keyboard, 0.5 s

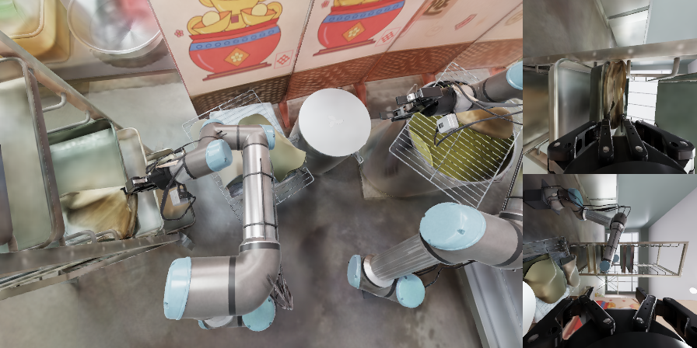R 395 584 324, -99 7 -14, -7 -100 -1, 85. L -344 687 98, -90 34 -27, -31 -94 -17, 20. Camera 1302, 6 97 22, 100 -6 0

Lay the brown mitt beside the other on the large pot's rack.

R> x1 L> a6 w16 x20
